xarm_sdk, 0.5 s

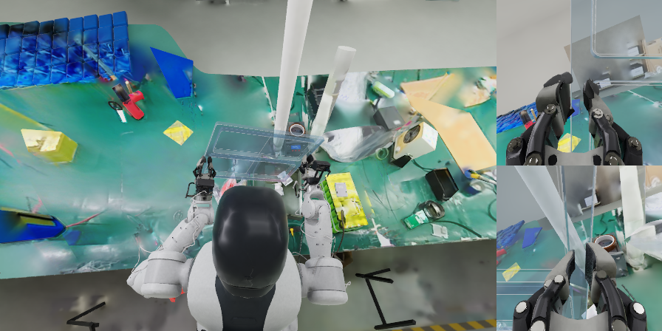R 513 -254 316, 99 10 3, 10 -93 -36, 12. L 447 185 400, 88 -8 47, 11 -93 -35, 13. Camera 2 -17 1330, 41 2 -91, 4 -100 -1
right.set_servo_cartesian([513.4, -253.7, 316.1, -85.7, -69.0, -88.2])
right.set_gripper_position(86)
left.set_servo_cartesian([446.8, 184.7, 400.3, -36.2, -54.0, -142.9])
left.set_gripper_position(90)

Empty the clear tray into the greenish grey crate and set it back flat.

right.set_servo_cartesian([536.9, -190.7, 316.1, -130.1, -70.8, -41.3])
right.set_gripper_position(0)
left.set_servo_cartesian([446.8, 251.1, 357.7, -44.9, -68.8, -130.0])
left.set_gripper_position(0)
